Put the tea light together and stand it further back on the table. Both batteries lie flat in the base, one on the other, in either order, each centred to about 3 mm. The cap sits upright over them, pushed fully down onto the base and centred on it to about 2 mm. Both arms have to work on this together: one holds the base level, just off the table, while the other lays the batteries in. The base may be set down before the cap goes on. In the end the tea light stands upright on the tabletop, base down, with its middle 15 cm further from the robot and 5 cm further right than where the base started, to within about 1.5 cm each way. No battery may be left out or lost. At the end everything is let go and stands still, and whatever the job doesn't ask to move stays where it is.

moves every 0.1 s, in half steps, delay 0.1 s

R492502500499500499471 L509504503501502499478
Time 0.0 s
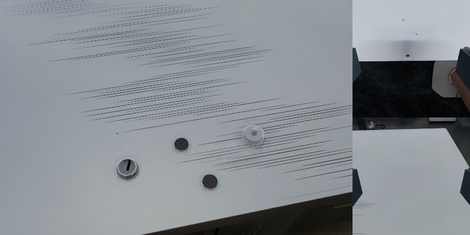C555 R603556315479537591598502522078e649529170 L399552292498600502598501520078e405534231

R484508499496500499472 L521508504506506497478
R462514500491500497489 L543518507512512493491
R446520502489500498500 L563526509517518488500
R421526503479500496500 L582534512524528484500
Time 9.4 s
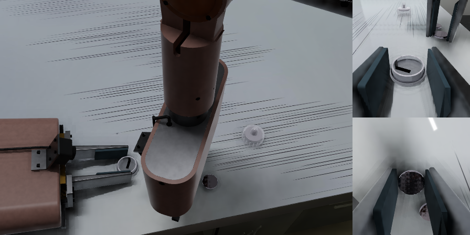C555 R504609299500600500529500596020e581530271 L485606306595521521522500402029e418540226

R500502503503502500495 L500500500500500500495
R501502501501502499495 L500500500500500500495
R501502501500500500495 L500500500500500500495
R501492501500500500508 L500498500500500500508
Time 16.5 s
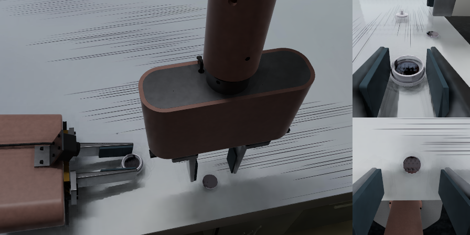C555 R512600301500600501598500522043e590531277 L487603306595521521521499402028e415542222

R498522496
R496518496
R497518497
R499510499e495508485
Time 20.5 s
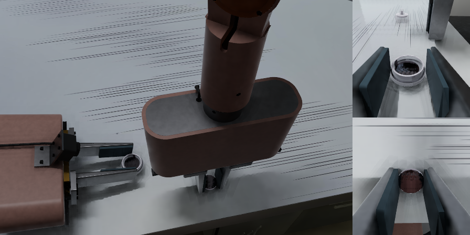C555 R512608300500600501598499522018e589533273 L487603306595521521521499402028e415542222

R499424501497500506500
R486424506497500509500
R475436509499500507500
R445462517499500507500
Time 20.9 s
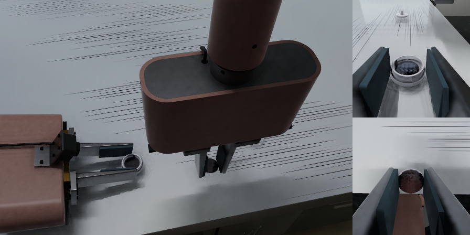C555 R510595300497600499598503522018e589531276 L487603306595521521521499402028e415542222

R419482525499502507500
R416494523
R421498520
R441502513
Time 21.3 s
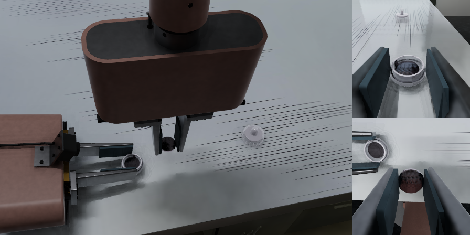C555 R496592305494600499598506521019e579524279 L487603306595521521521499402028e415542222

R456502508
R479508505497498509500
R499514510499496516500
R501516501496500521500
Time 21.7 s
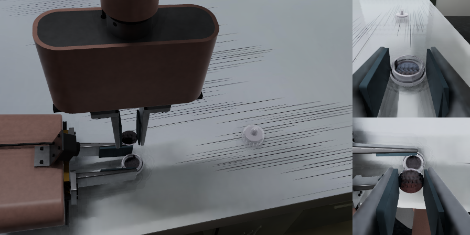C555 R487592306488599498597512521019e575515285 L487603306595521521521499402028e415542222

R497516497495500523500e543558469
R497516497496500513500e516548460
R497518492496504504500
R498512496
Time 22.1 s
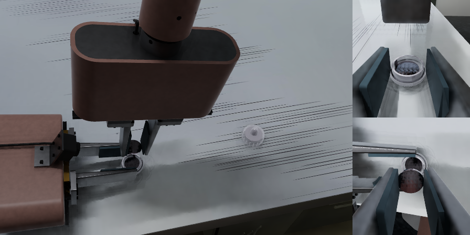C555 R488596306477597495595523521019e582523282 L487603306595521521521499402028e415542222

R499504499
hold
hold
R497502500
R497504500
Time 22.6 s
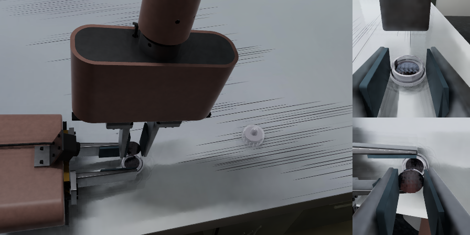C555 R487597306477597495595524520019e582523281 L487603306595521521521499402028e415542222

R496508499
R497512497e490510482
R497512497e489512479
R497506497
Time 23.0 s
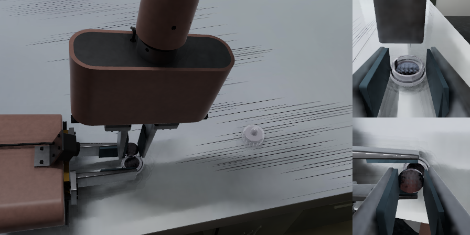C555 R486598306477597495595524521019e581524279 L487603306595521521521499402028e415542222

hold
hold
hold
R500506497
R500510497
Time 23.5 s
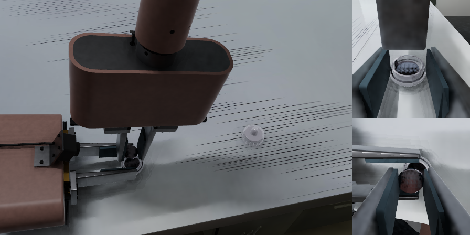C555 R486599305477597495595524520019e580525278 L487603306595521521521499402028e415542222

R500510497
R500510497
R499512499
R500514500
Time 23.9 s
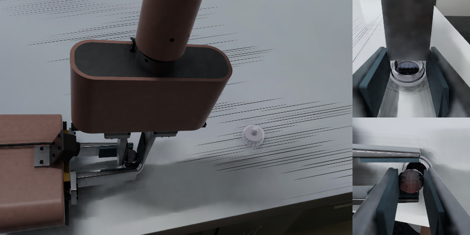C555 R486601305477597495595524520019e580525277 L487603306595521521521499402028e415542222

R500510500
R500504500
hold
hold
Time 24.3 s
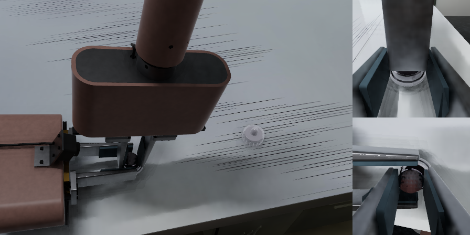C555 R486602305477597495595524520019e579525277 L487603306595521521521499402028e415542222

hold
R500500500500500500514
R500500500500500500505
hold
hold
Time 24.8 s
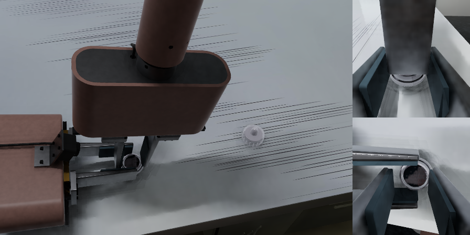C555 R486602305477597495595524520025e579525277 L487603306595521521521499402028e415542222

hold
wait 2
R504490501
R507480504
R522466512
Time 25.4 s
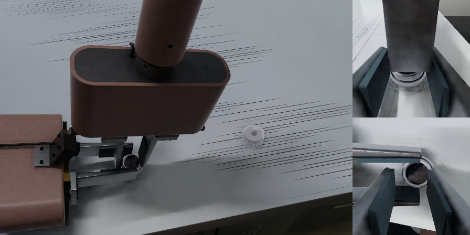C555 R486601305476597495595524521024e580526277 L487603306595521521521499402028e415542222

R536456520
R555470527509490503530
R567486530520478505530
R567496528529470508512
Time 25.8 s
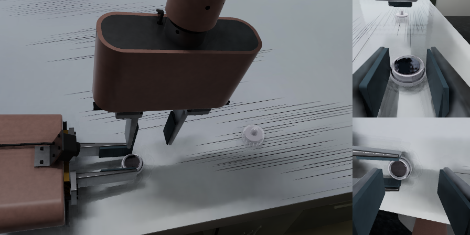C555 R492595308476597497594525524041e587526281 L487603306595521521521499402028e415542222

R560502521533462509500e594538487
R554504518534458510500e590538477
R550504517534460510500
R549502518536460512500
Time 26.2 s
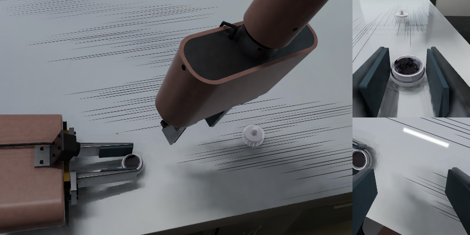C555 R506594313467594512579520558054e608534279 L487603306595521521521499402028e414542222

R552500518536460512500 Le489496503
R559504519534460510500e599520464 L500502500e487496505
R563504521536460509500e599518456 L499506499
R564510519523476508500 L500508500
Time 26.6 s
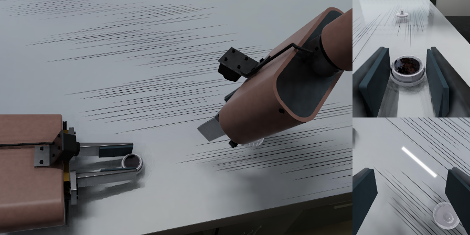C555 R515595317454586524555506584054e627537275 L487604306595522521521499402028e413541223

R563516521513486504500 L501510501
R543524516504494501500 L501510501
R523530508e509516470 L500508500
R507528498e493522466 L500506500
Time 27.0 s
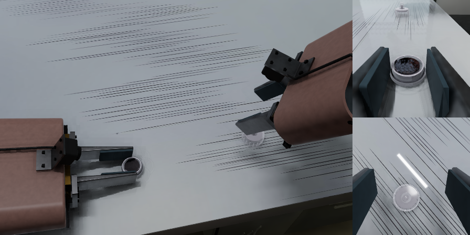C555 R526598321450582527546499589054e640537271 L486606306595522521521499402028e414540224

R498522496
R499510499
hold
hold
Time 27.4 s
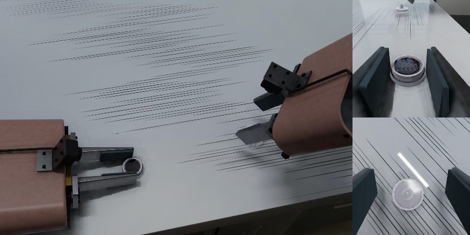C555 R526602320450582526546500589054e639539267 L487606306595522521521499402028e414540225

hold
hold
hold
hold
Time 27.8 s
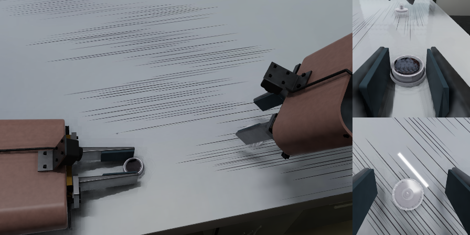C555 R526602320450582526546500589054e639539267 L487606306595521521521499402028e414540225

R501504496500500500495
R505506491500500500495
R507506490500500500495
R503508494
R501512499e495510485
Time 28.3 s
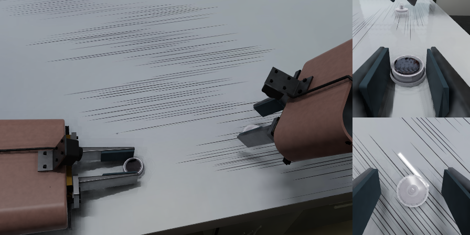C555 R526602319449582526546500589047e639540266 L487606306595521521521499402028e414540225

R500510500e492510485
R500510500
R500510500
R500508500
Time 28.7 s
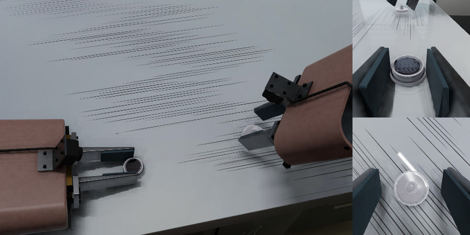C555 R527605319449582526546500589047e639541264 L487606306595521521521499402028e414540225

R500510500
R500512500
R500508500
R501506499
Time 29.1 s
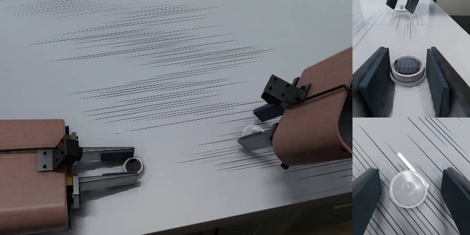C555 R527606319449582527547500588047e639541264 L487606306595521521521499402028e414540225

R499506499
R499506499
R500506500
R501508499
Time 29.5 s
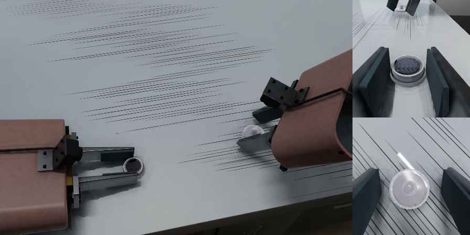C555 R527607319449582527547500588047e638542263 L487606306595521521521499402028e414540225

R501508499e494506489
R500506500e494506489
R500506500
R500500500
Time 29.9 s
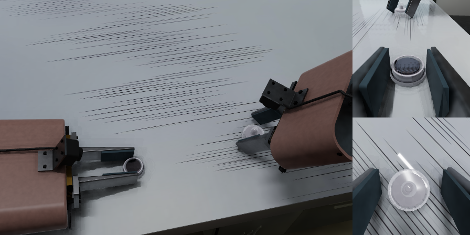C555 R526608319449582527547500588047e638542262 L487606306595521521521499402028e414540225

R500500500
R501500499
R503498500
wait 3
R499500499500500500495 L500500500500500500516
R500500500500500500495 L500500500500500500516
R500500500500500500492 L500500500500500500505
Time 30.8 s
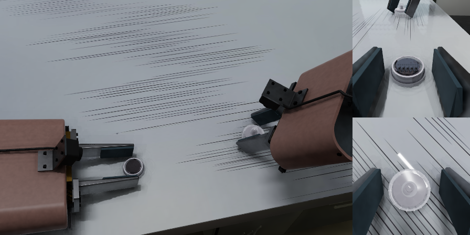C555 R526608319449582527547500588043e638542262 L487606306595521521521499402041e414540225

R500500500500500500492
R500500500500500500492
R500500500500500500492
R500500500500500500492
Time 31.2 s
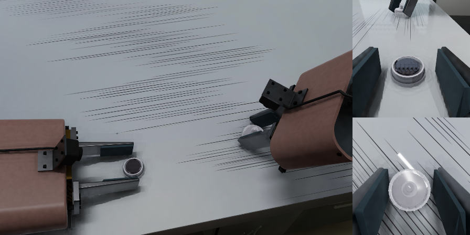C555 R526608319449582527547500588032e638542262 L487606306595521521521499402044e414540225

R500500500500500500492
R500500500500500500492
R500500500500500500495
R500500500500500500495
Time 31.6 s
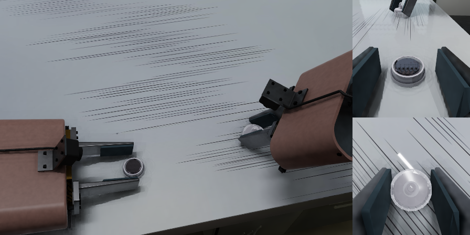C555 R526608319449582527547500588029e638542262 L487606306595521521521499402044e414540225

R500492500500500500506 L494494500
R499482499 L489488498
R490468490504500507500 L471482492
R484456482509500517500 L456476489
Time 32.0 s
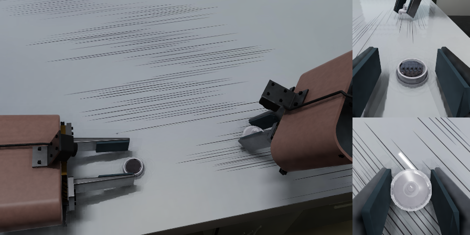C555 R526606318449581527546500589029e638543261 L485604306595522521522500402044e412540224

R468468464512500522500 L444482486
R457484452513500524500 L442488486
R451494444512500525500 L450492489
R449498441512500528500 L459494491
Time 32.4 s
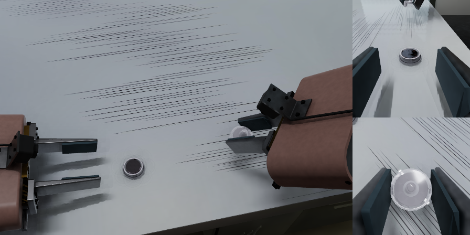C555 R520600313439572533547499588029e642545254 L476601304595522521521500402044e406541219

R447500439514500526500 L473496494
R447500439514500526500 L484498496
R447504451509500522500 L493500499
R448508462506500517500
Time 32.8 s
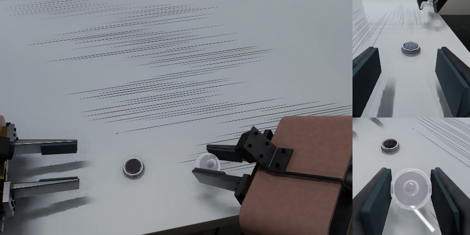C555 R508599301425553540547500588029e640549241 L470600303595522521521500402044e403541217

R453508483503500506500
R459508500500500497500
R471506508497500494500
R480504509
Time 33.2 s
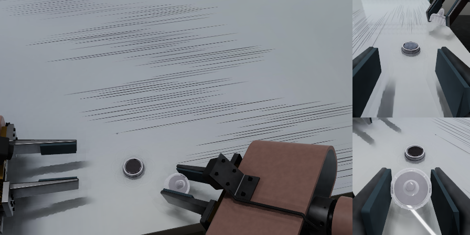C555 R499601297423550540547500589029e633551237 L470600303595522521521500402044e403541217

R483502509497500497500
R485504508
R490502505
hold
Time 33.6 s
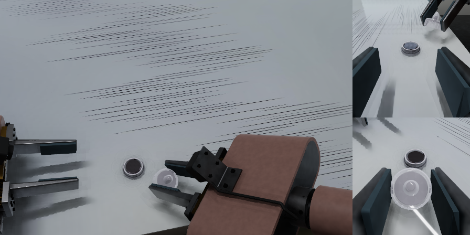C555 R496602299424552540547501589029e629551239 L470600303595522521521500402044e403541217

hold
hold
R493500507500500497500
R483502515498500496500
R474502519497500494500
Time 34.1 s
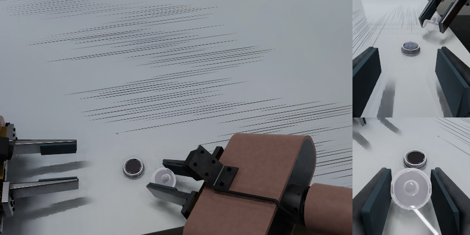C555 R495602299425553539546501589029e627551240 L470600303595522521521500402044e403541217

R471504522497500494500
R472502518
R476502513498500496500
R486502506
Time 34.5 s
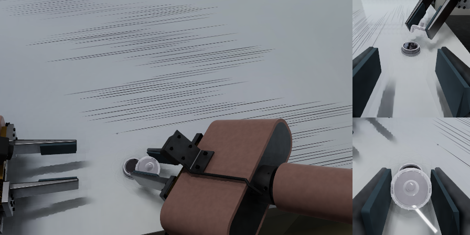C555 R490603303427556538547500589029e621551243 L470600303595522521521500402044e403541217

R496498502
R500500500
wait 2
R497502503500500500504
R492502506
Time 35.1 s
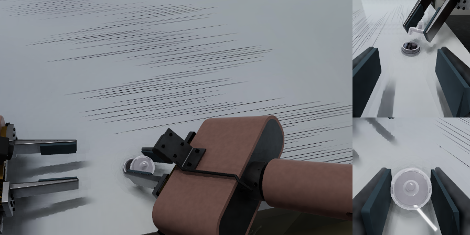C555 R489603304427557538546500589029e619550244 L470600303595522521521500402044e403541217

R489504506500500497500
R489504506
R487504505497500497500
R490504505
